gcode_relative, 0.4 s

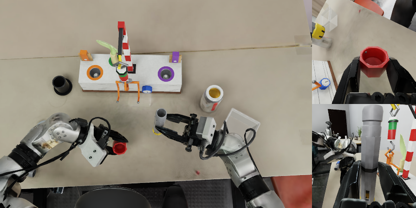R 255 -66 200, 29 94 18, 96 -28 -4, 25. L 219 43 75, -15 -77 -62, -68 53 -50, 36. Camera 79 -54 924, 29 0 -96, 1 -100 0

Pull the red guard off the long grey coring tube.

T1 G91 G1 X0.0 Y0.0 Z0.0 A0.0 B0.0 C0.0 S0.0
T2 G91 G1 X-5.2 Y15.6 Z-0.6 A8.4 B-8.8 C-11.2 S0.0
